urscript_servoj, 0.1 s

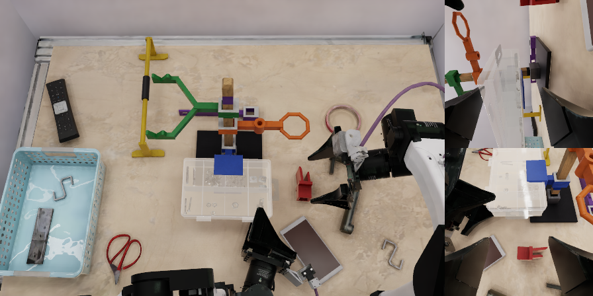R joints -4 95 70 -75 -69 -101, 277 -177 173, 0 94 -35, 100 0 0, 88. L joints -84 130 47 79 -64 91, 209 -68 81, 94 -33 -4, -1 9 -100, 77. Camera -7 1 983, 40 2 -92, 0 -100 -2
servoj([-0.0620, 1.6495, 1.2181, -1.3112, -1.2092, -1.7647]) # right
rq_move(1) # right
servoj([-1.4648, 2.2708, 0.8153, 1.3759, -1.1231, 1.5815]) # left
rq_move(32) # left

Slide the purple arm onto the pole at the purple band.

rq_move(0) # right
servoj([-1.5273, 2.2246, 0.7679, 1.4115, -1.2041, 1.5699]) # left
